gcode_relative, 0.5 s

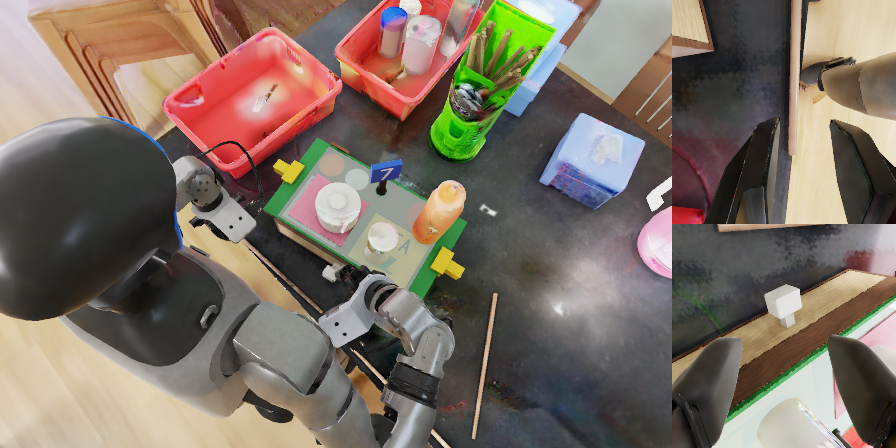R 142 -150 109, 16 53 -83, 32 77 55, 47. L 149 86 59, -9 -26 -96, -96 29 1, 27. Camera -4 -202 809, 31 15 -94, 43 -90 -1

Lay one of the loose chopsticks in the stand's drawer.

T1 G91 G1 X6.0 Y14.2 Z-21.1 A-3.5 B-1.5 C6.2 S47.0
T2 G91 G1 X0.8 Y0.1 Z-0.3 A0.0 B0.0 C0.0 S25.8
